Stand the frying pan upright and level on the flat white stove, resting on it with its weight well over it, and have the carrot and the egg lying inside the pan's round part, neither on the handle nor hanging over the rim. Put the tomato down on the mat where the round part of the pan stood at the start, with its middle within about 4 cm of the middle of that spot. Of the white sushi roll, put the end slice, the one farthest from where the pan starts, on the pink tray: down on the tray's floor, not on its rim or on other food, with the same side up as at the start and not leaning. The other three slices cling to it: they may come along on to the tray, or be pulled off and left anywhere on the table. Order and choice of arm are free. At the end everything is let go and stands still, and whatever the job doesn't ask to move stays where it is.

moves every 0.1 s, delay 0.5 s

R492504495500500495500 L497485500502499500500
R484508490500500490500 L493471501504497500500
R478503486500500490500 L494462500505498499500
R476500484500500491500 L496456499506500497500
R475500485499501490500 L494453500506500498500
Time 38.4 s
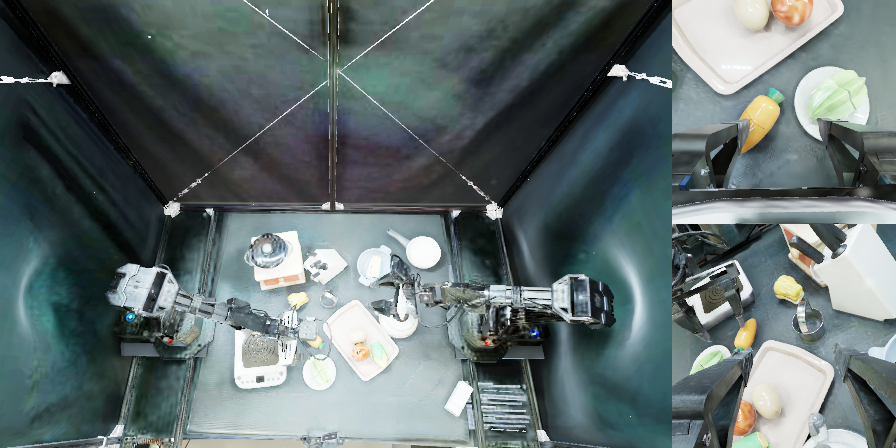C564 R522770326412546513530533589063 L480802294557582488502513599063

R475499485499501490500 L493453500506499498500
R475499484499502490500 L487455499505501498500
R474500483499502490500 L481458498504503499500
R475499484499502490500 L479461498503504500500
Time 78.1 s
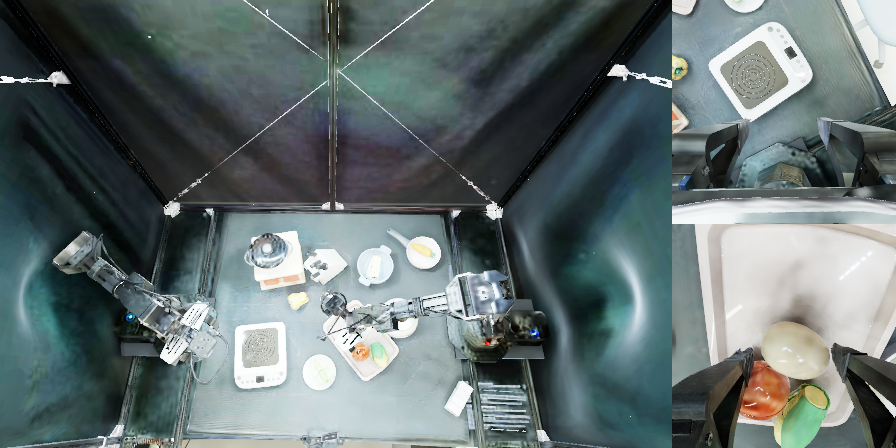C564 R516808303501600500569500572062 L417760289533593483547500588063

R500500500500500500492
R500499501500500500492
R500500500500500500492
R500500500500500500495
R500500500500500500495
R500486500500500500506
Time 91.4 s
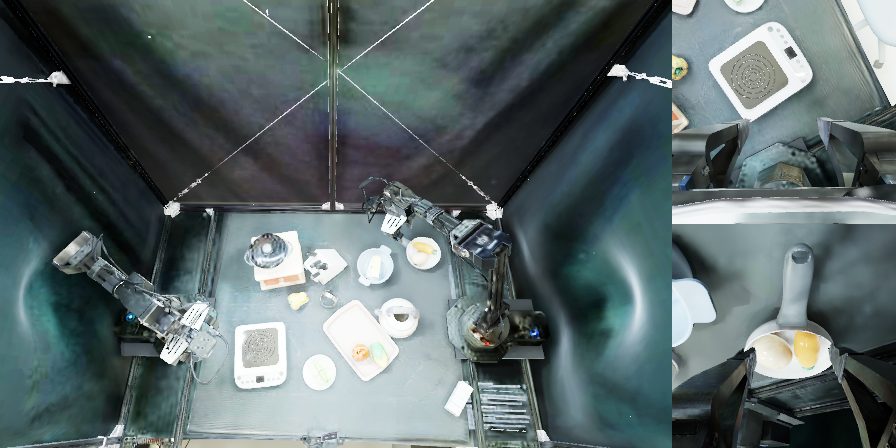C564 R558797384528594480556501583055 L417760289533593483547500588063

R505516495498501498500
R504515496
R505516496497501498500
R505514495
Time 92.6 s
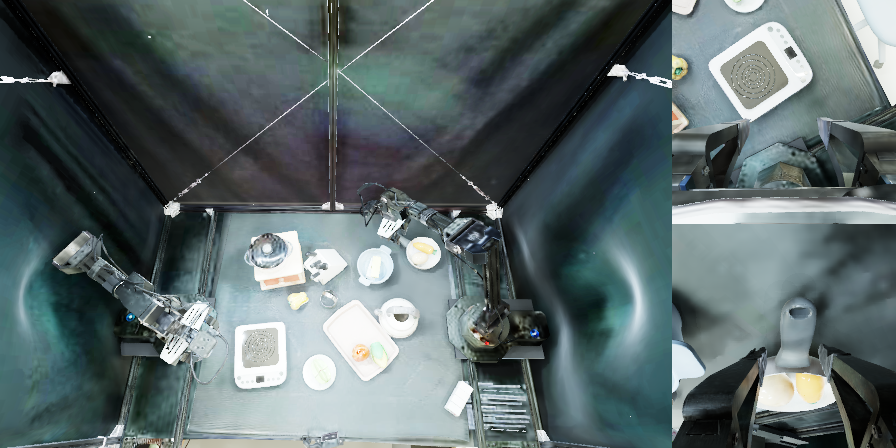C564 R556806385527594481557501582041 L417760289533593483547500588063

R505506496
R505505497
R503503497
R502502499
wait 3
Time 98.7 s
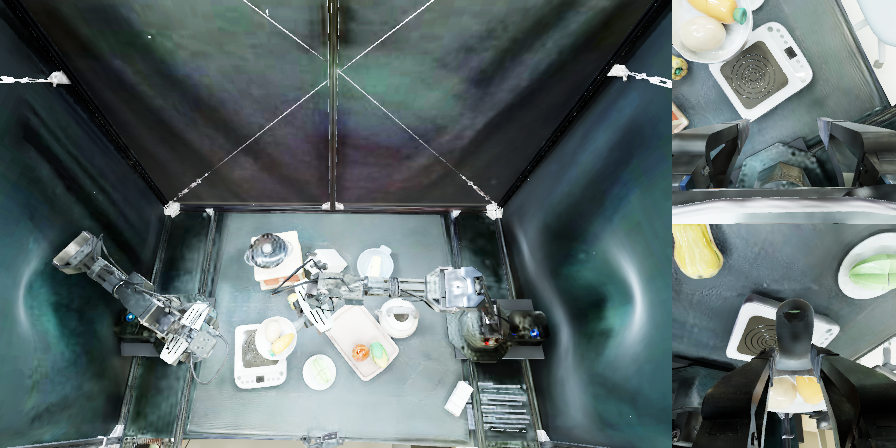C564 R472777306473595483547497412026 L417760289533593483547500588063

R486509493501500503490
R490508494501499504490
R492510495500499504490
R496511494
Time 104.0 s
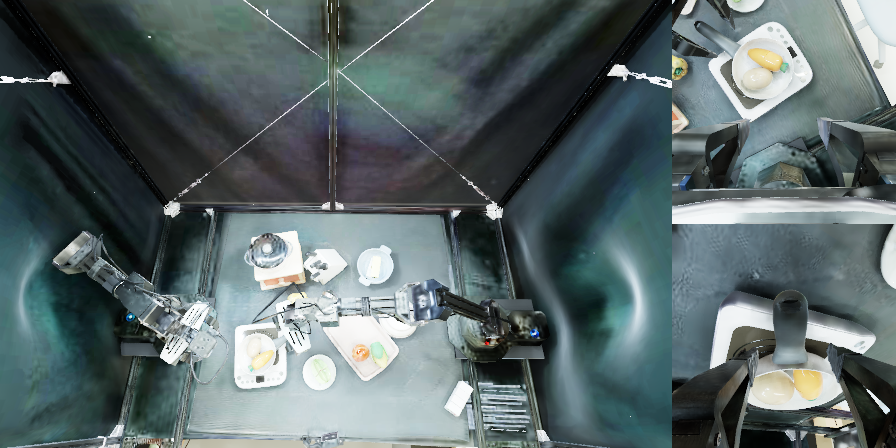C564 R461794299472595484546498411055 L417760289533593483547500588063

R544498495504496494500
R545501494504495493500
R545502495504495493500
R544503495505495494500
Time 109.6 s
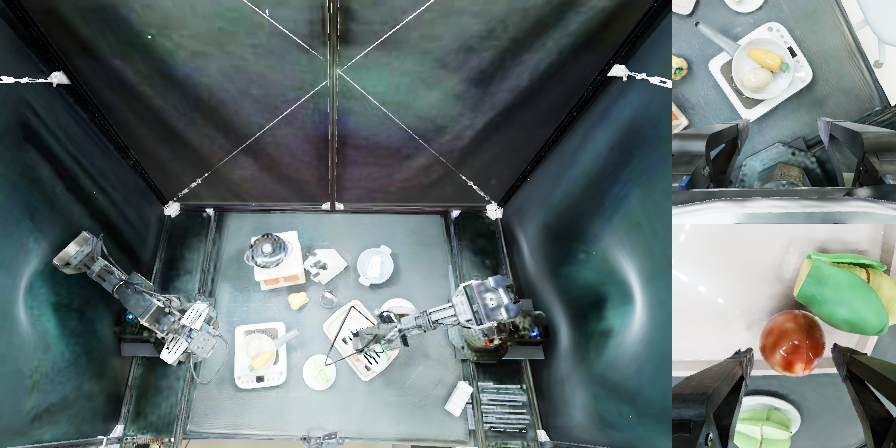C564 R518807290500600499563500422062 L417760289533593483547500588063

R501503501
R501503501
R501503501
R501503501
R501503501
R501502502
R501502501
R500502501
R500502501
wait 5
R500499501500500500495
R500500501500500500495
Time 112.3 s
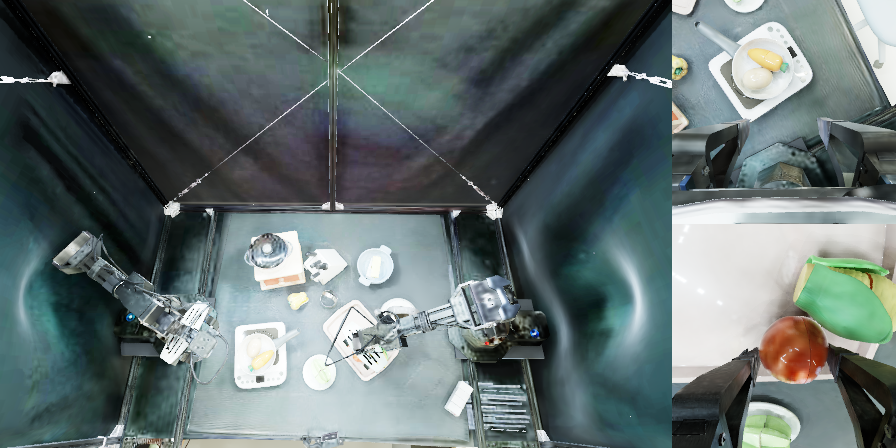C564 R518809290501600499563499423051 L417760289533593483547500588063

R499429520499481503500
R502444530500483503500
R505459535500486503500
R506469536500487503500
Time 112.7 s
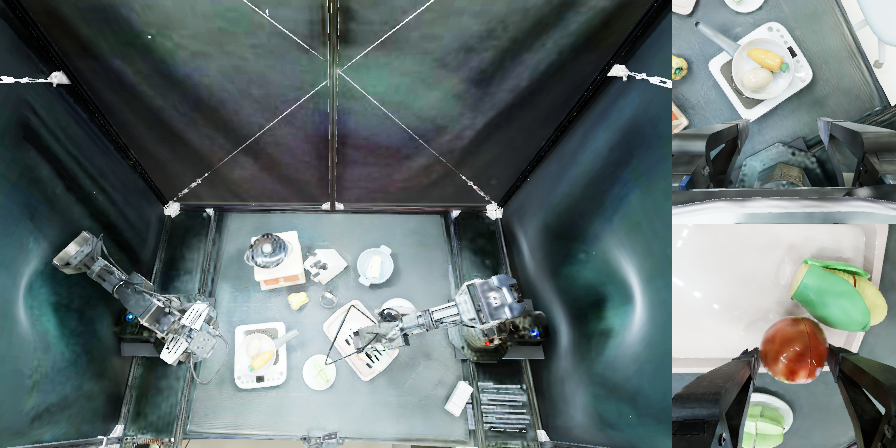C564 R520798291504600500569497428051 L417760289533593483547500588063

R503478526500492503500
R505485526500492503500
R508490531500489503500
R512493538500488502500
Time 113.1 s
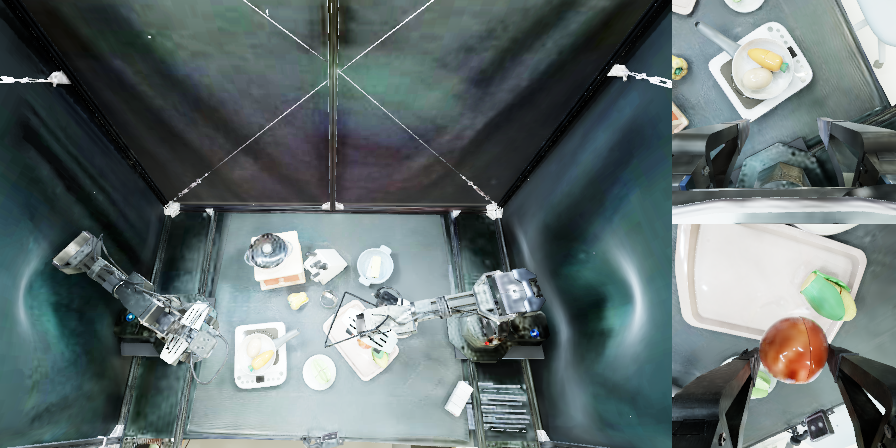C564 R522780299503600500584497446051 L417760289533593483547500588063

R510496529500493502500
R511499527500492502500
R514503529500489502500
R517504536500488501500
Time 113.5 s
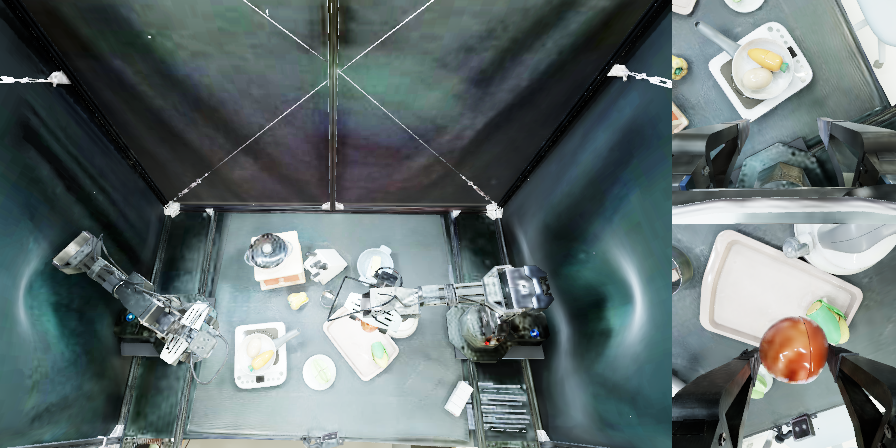C564 R524776309502600499591498459051 L417760289533593483547500588063

R513502528500493501500
R514502525500492502500
R516504527500489502500
R519506534501488502500
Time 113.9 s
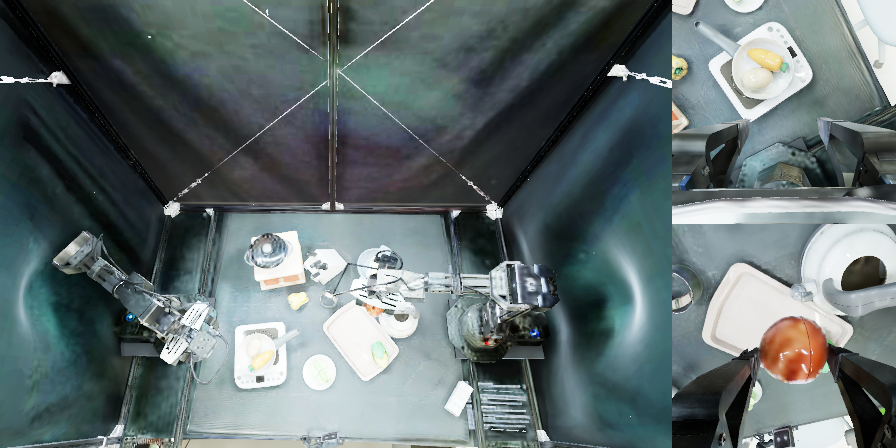C564 R529777320502600499596498472051 L417760289533593483547500588063

R514503526501493501500
R515503525501492501500
R518504526500489502500
R523507533501488502500
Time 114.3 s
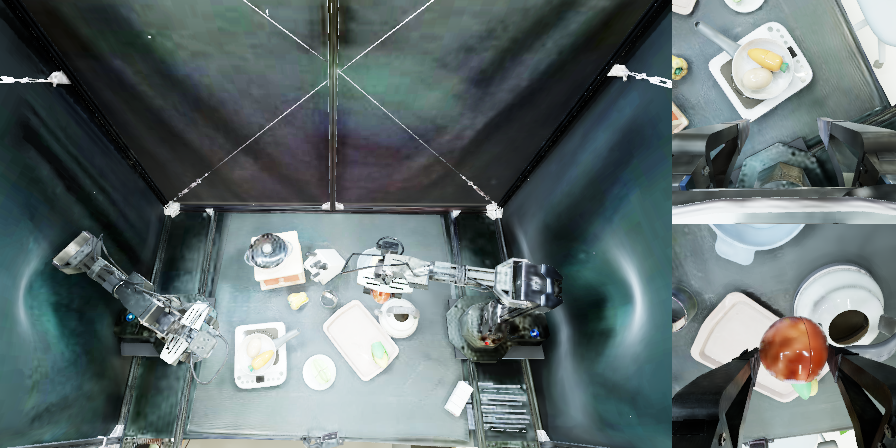C564 R535779330502600498599498485051 L417760289533593483547500588063

R517503526501493502500
R517503523501492501500
R521505525501489501500
R526507530501488501500
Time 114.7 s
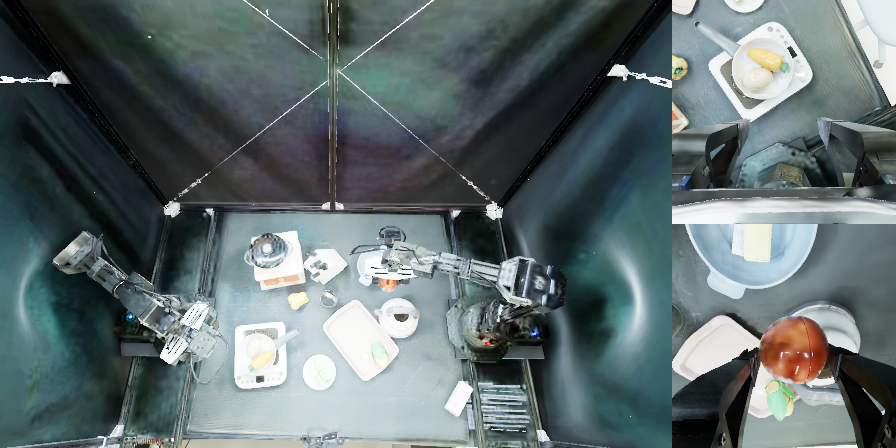C564 R541782340502600498600498499051 L417760289533593483547500588063

R520504524501493501500
R520505522501492501500
R522507522501489502500
R527509527501488502500
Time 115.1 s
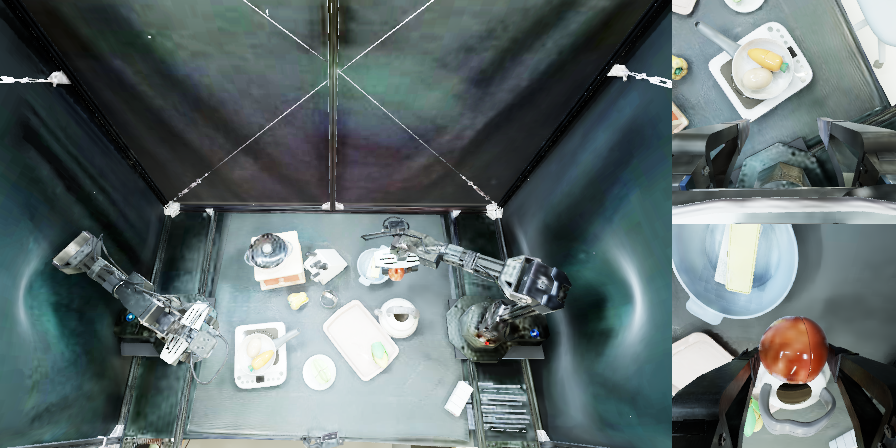C564 R548785349502600498599499513051 L417760289533593483547500588063

R520506521501493501500
R519509519501493501500
R522514519500489501500
R528518523500488500500
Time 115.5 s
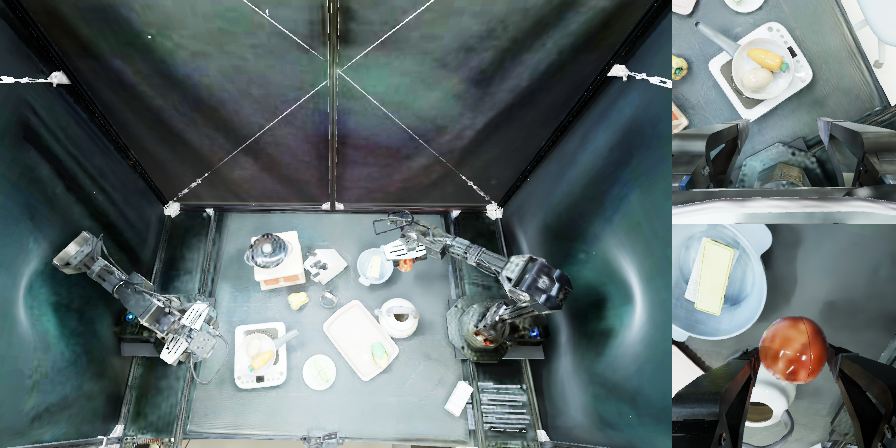C564 R556788357501600498596499526051 L417760289533593483547500588063

R521514517500493500500
R515517513500494500500
R511521510500493501500
R511522509500494501500
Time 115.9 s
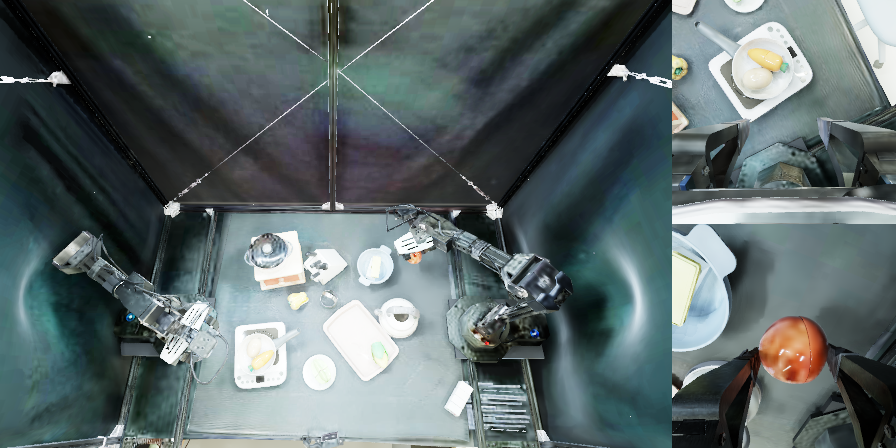C564 R564791365500600499592500539051 L417760289533593483547500588063

R511520508500497500500
R508516506500497500500
R504513503
R501512502
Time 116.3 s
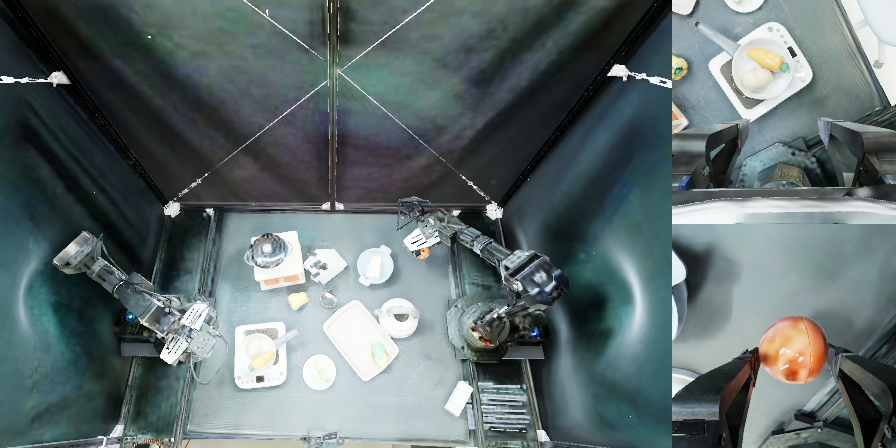C564 R571797370500600499587500549051 L417760289533593483547500588063

R500511501
R500510501
R500509501
R500509500
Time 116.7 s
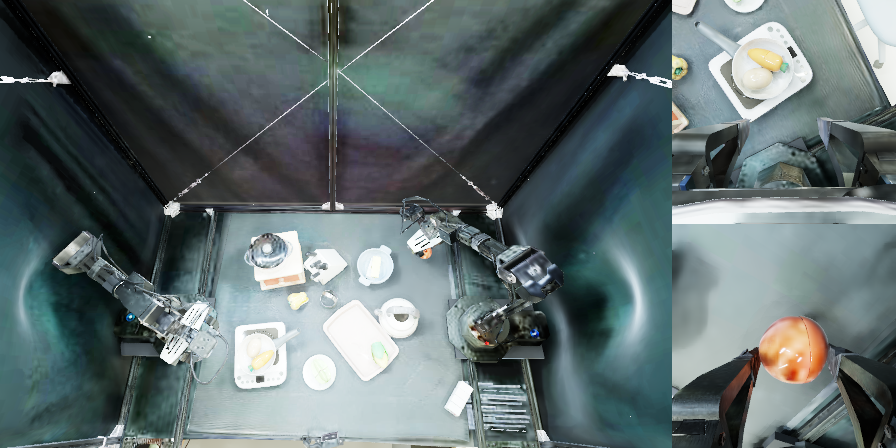C564 R574803372500600499585501553051 L417760289533593483547500588063

R500508500
R500505500
R500502501
R499502501
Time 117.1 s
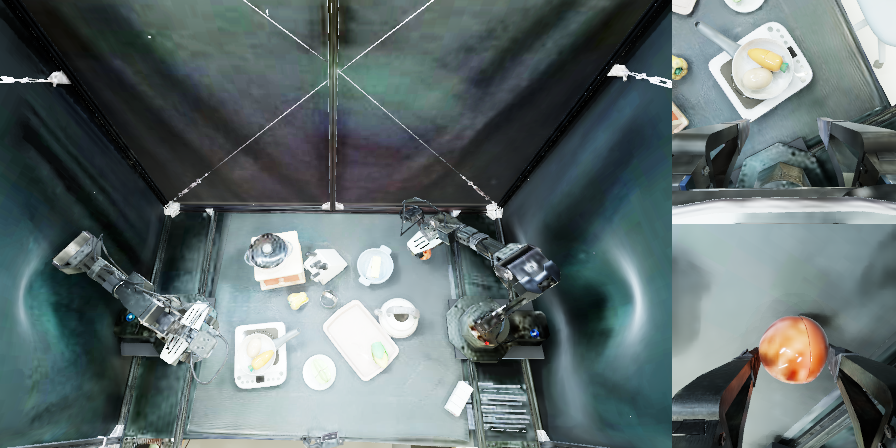C564 R574806372500600499585501553051 L417760289533593483547500588063

hold
hold
hold
hold
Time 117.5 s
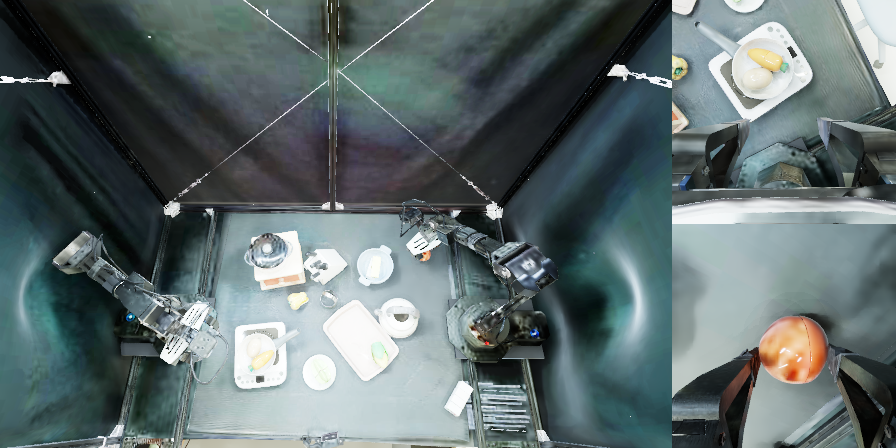C564 R574808372500600499585501553051 L417760289533593483547500588063

hold
hold
R500500500500501500514
R500499500500501500512
R500499500500500500508
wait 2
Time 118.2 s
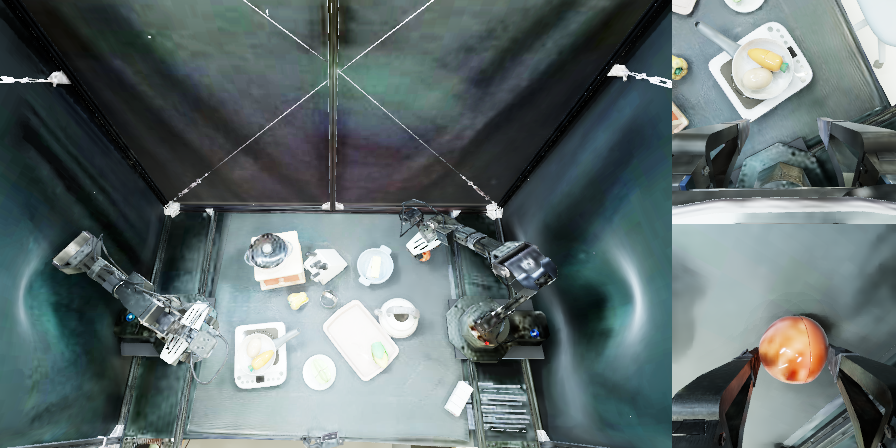C564 R574808372500600498585501553051 L417760289533593483547500588063

hold
R500482500
R500464500
R500450495501492501500
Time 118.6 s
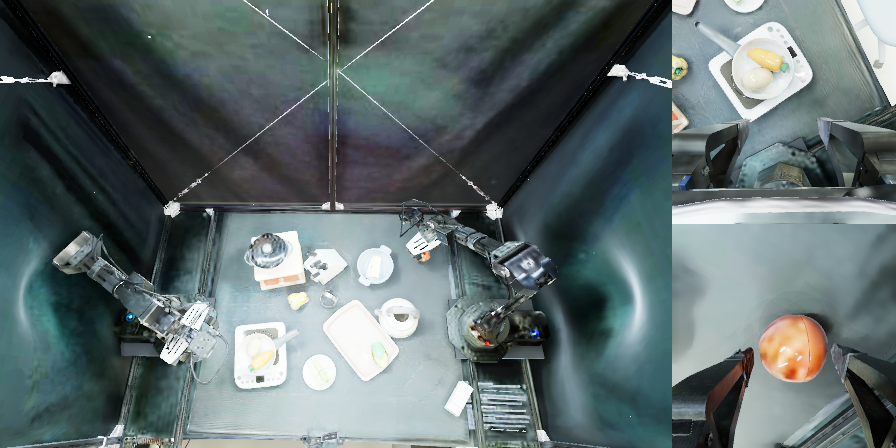C564 R574808372500600498585501553062 L417760289533593483547500588063

R500444490502484502500
R501451477502478502500
R501459465502477502500
R501471459502478501500
R503482457501480500500
R504489463500484500500
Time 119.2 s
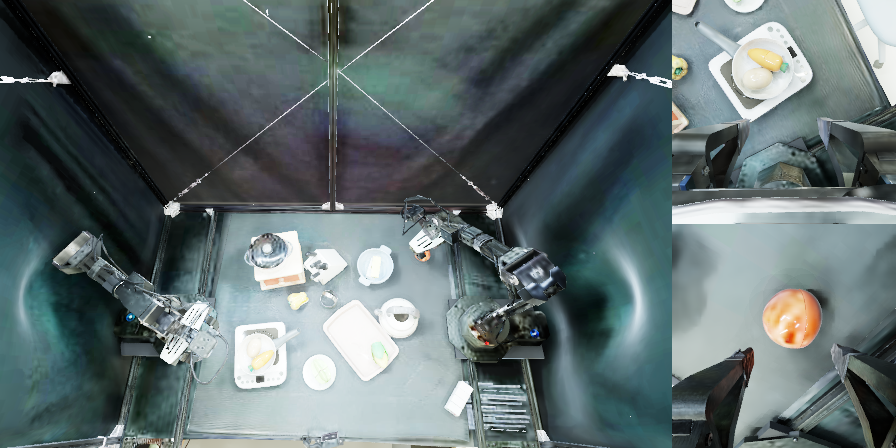C564 R576796369501600497580501560062 L417760289533593483547500588063

R504493463500484500500
R505495461499483500500
R504496463499484500500
R504498462499484500500
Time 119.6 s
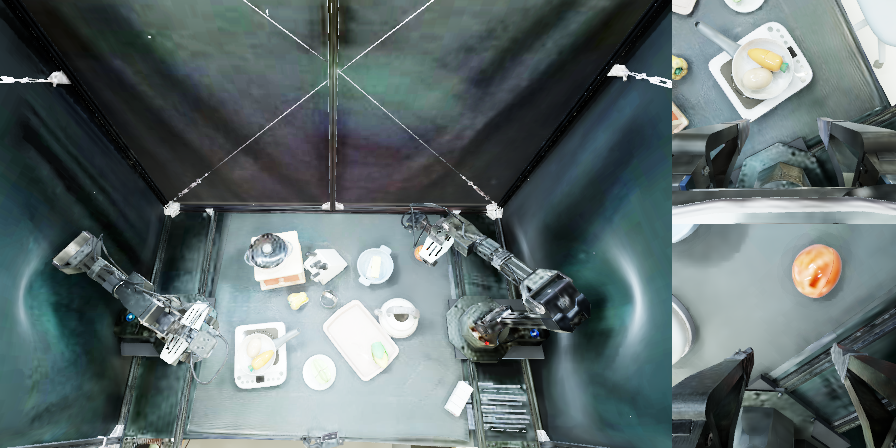C564 R577784357500600499562500579062 L417760289533593483547500588063

R504498460500483500500
R504499463499484500500
R505499463499484499500
R505500461499483499500
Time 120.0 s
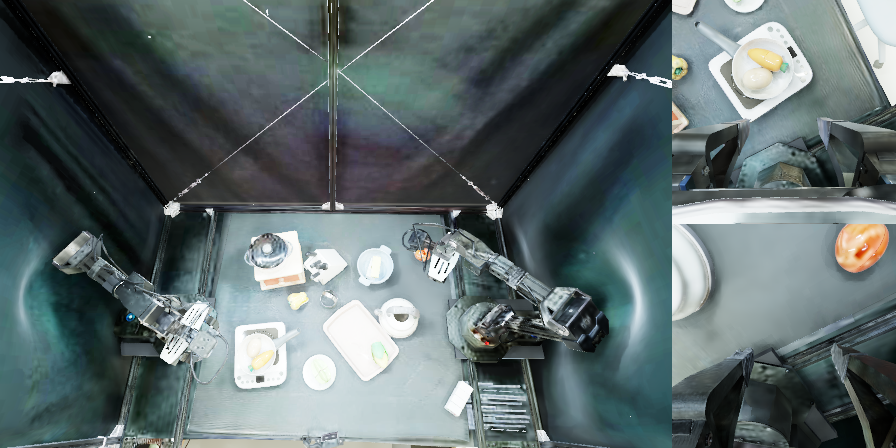C564 R579781344500600500546500589062 L417760289533593483547500588063

R505500463499484499500
R505500462499484499500
R506500461500483498500
R505500464500484498500
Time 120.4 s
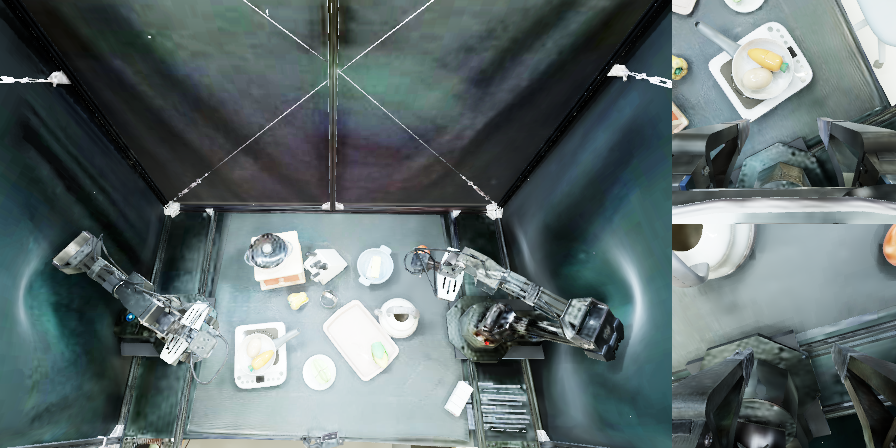C564 R580780332499600500528500596062 L417760289533593483547500588063

R506500463500483498500
R507500462500483499500
R507500464500483499500
R506500464500483498500
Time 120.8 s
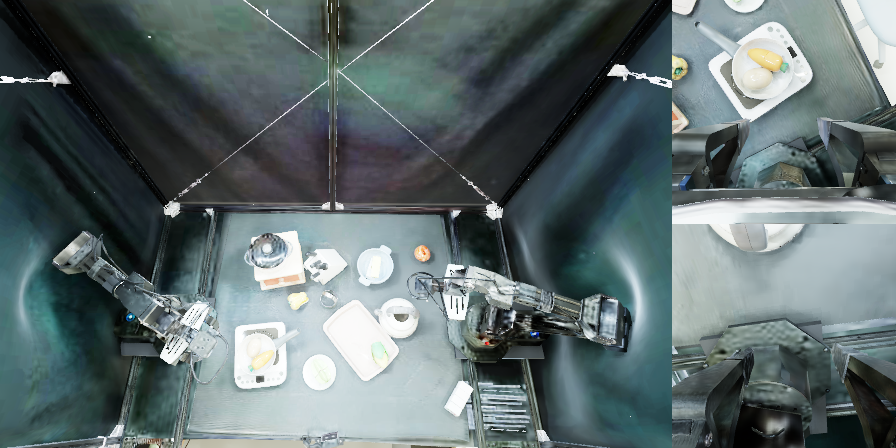C564 R581779318499600500509500600062 L417760289533593483547500588063

R507500462500483498500
R505499465501484498500
R503498463501483499500
R502496461500483500500
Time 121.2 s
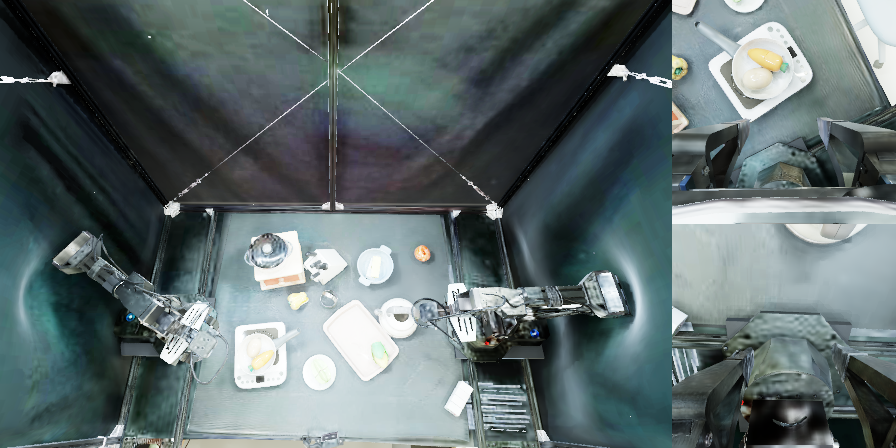C564 R583778305498600500488500599062 L417760289533593483547500588063

R501496463500484501500
R501497461500484501500
R502499459500483500500
R502499461500484500500
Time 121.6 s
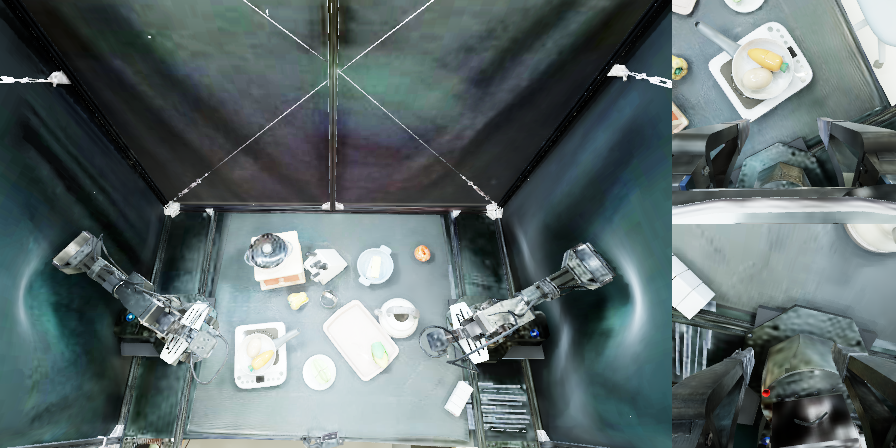C564 R586779293501600500471500596062 L417760289533593483547500588063

R502503461500484500500
R502505459499484501500
R502506461499485501500
R502512466499485501500
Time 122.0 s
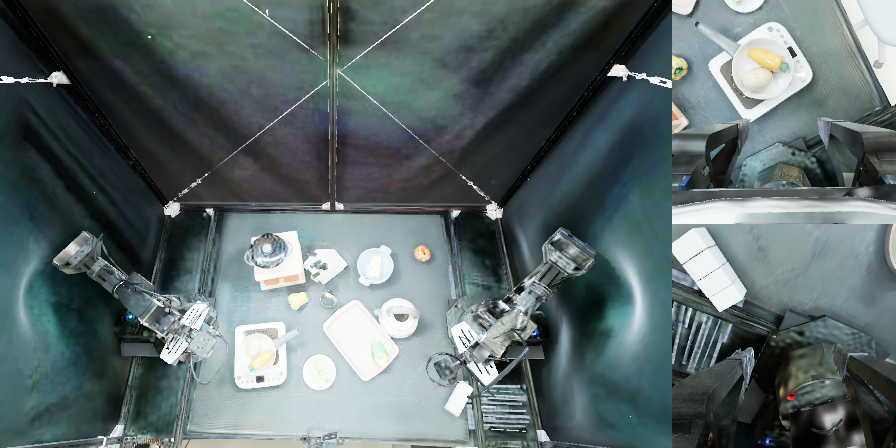C564 R588779280501600501451500587062 L417760289533593483547500588063

R501518473499486501500
R501519476499486501500
R501516482500489500500
R501515490500492500500
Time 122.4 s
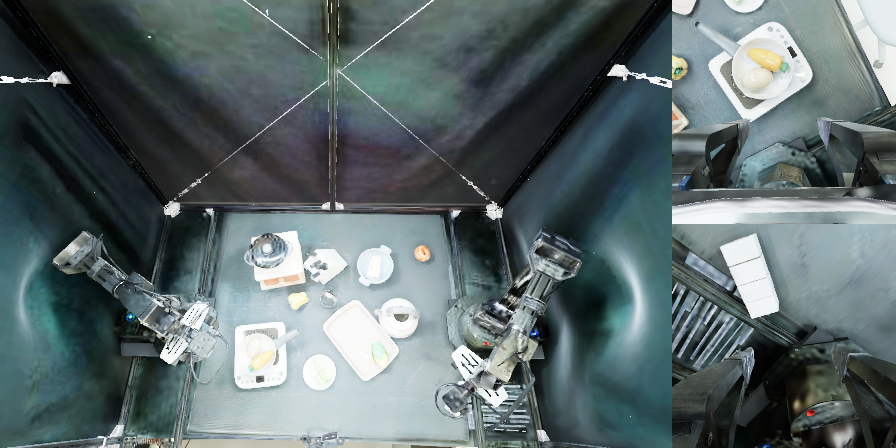C564 R589781268501600501436500577062 L417760289533593483547500588063

R501515495501495500500
R501514498501496500500
R502513500501496500500
R502511500501496500500
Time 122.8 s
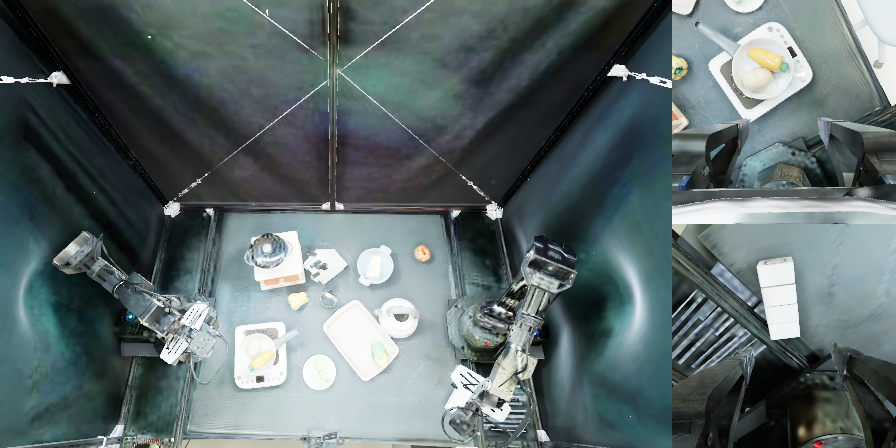C564 R590787260500600500425500566062 L417760289533593483547500588063

R502511500501496500500
R502511500501496500500
R502510500501497500500
R502508501
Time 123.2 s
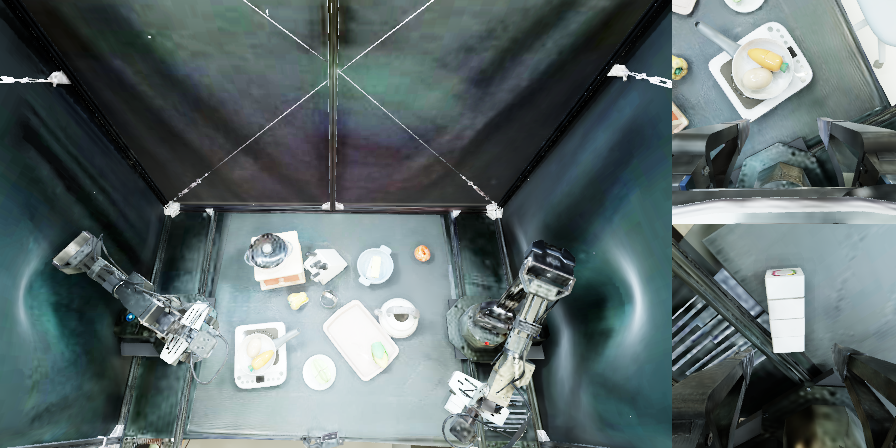C564 R589791259500600500422500563062 L417760289533593483547500588063

R502505500
R502503501
R502502500
R502502500
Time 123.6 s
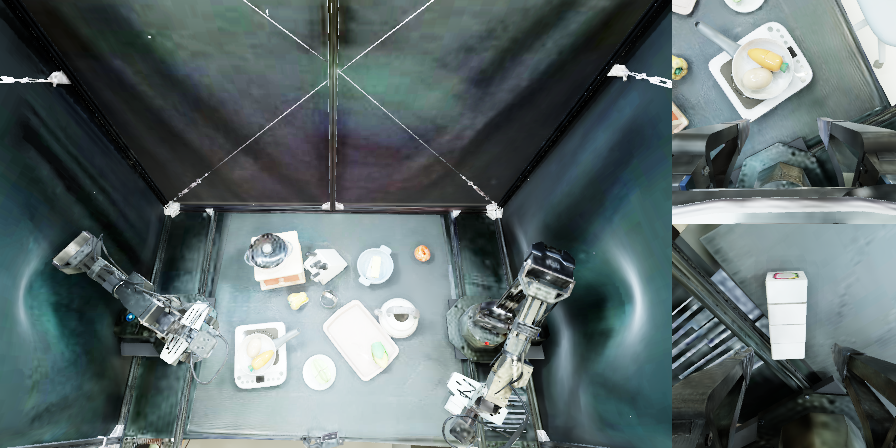C564 R589794259499600500421500561062 L417760289533593483547500588063

R502502500
R502502500
R502502500
R502502500
R501502500
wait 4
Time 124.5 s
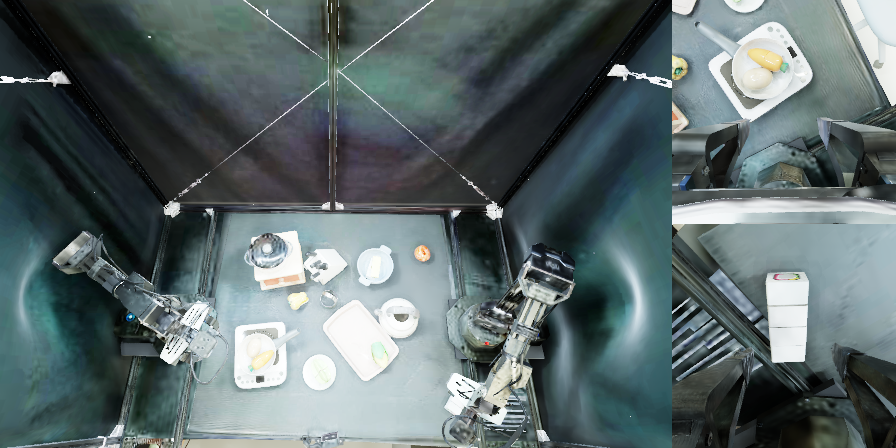C564 R589795259500600500420499560062 L417760289533593483547500588063

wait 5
R500509499
R501519499
R501524499
R501522499
R500519499
R500515499
R501511500
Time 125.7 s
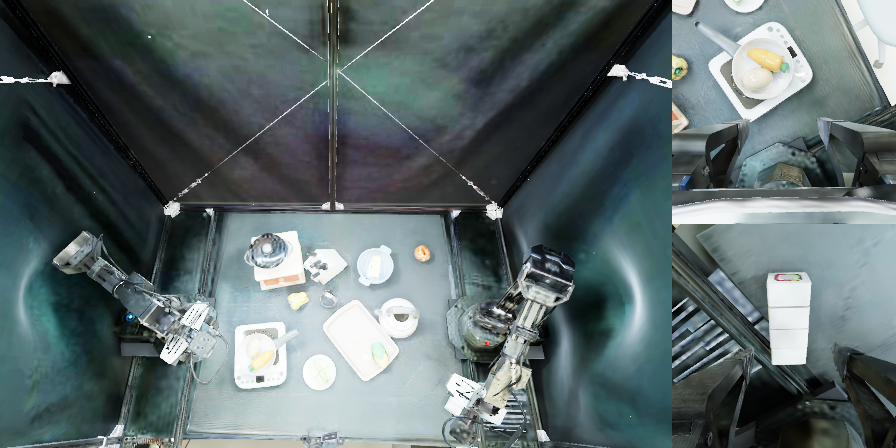C564 R590798259500600501420499559062 L417760289533593483547500588063

R501508499
R500508500
R500509500
R500508500
